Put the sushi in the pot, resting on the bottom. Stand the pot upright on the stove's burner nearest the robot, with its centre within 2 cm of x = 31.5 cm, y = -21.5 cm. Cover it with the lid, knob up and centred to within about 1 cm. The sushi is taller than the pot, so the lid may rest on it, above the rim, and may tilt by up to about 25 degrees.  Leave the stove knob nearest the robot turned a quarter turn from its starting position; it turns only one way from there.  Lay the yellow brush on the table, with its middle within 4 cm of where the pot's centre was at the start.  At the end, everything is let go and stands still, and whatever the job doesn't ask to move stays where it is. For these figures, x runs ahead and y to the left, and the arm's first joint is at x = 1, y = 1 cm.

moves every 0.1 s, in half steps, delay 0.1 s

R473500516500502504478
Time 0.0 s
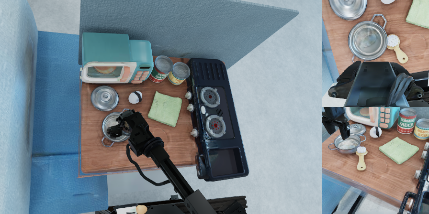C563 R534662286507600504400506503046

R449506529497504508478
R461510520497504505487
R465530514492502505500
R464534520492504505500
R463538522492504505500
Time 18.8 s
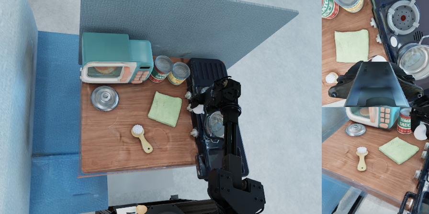C563 R594655309501600500402501522041

R584508487503506499490
R582510486
R581514484
R552510492
R542522493
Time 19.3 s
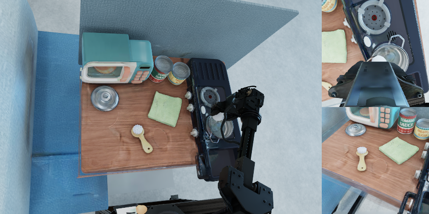C563 R612656305502600500403502524041

R537532497
R533532497
R521534497
R509534501
R502532501
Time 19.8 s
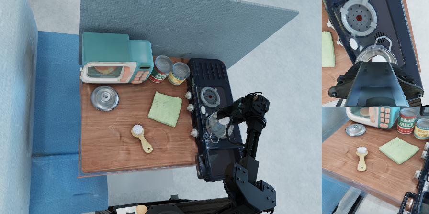C563 R617661305503600501403502524041

R499530502
R500524500
R501522503
R501522503
R501524503
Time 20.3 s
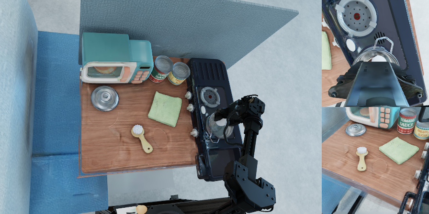C563 R617665305502600501403502524041

R501522503
R501516503
R499512502
R499510502
R499508502
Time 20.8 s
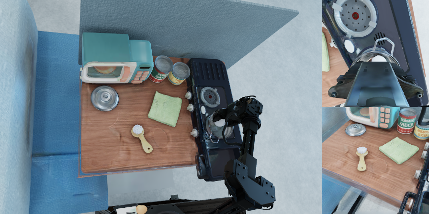C563 R617667305502600501403502524041

R501508503
R501508503
R500506500
hold
hold
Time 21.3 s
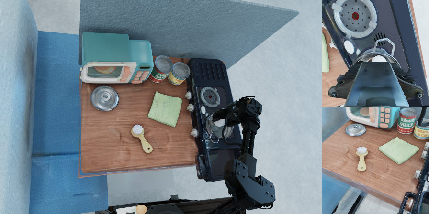C563 R617667305502600501403502524041

hold
R500502500500500500514
R500500500500500500510
R500500500500500500508
hold
hold
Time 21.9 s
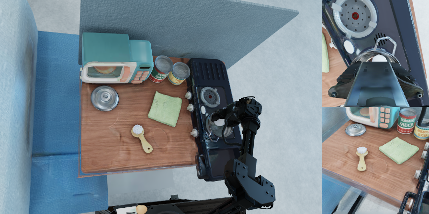C563 R617667305502600501403502524049

hold
R499464502500490500500
R501426503500480500500
R471416494500472500500
R443420485503468499500
R425444481503468499487
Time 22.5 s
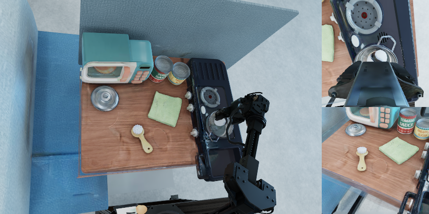C563 R614656303501600500400501508049

R414470484501468498486
R420486485501472498492
R422492484501472498500
R424494483503472499500
R424496483503472499500
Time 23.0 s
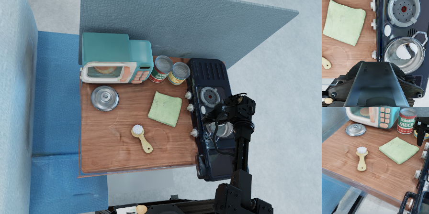C563 R596654298500600499401500485037

R422496484504472498500
R419498482502470497500
R422500482501470498500
R422502482503470499500
R422506482503470499500
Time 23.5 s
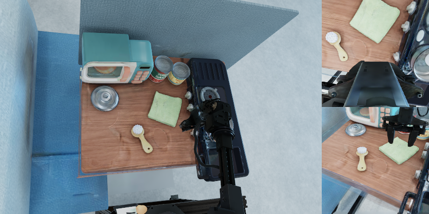C563 R577657293500600499407499463037

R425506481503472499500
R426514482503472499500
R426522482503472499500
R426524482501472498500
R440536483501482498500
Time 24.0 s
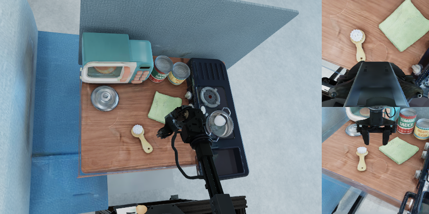C563 R562662289499600500416499446037

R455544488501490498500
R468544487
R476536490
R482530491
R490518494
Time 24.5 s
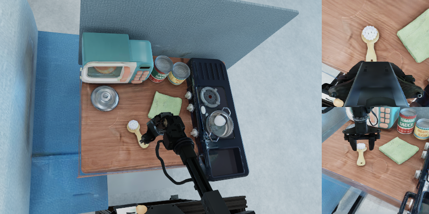C563 R554670287499600502418500443037

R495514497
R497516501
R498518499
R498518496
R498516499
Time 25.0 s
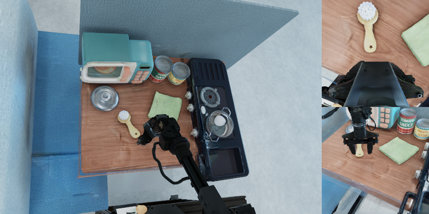C563 R554674287499600502418500443037

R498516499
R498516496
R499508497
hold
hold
